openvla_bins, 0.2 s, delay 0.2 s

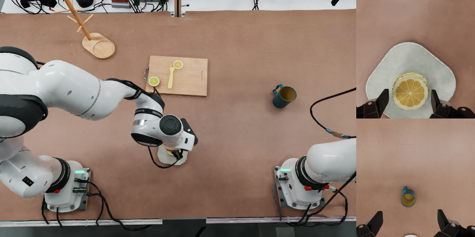R 580 -396 742, -1 41 91, 100 -2 2, 88. L -25 144 1003, 1 36 93, 50 81 -31, 68. Camera 1029, 0 -36 -93

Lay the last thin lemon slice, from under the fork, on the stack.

128 128 128 128 128 128 253 129 106 118 128 128 128 255
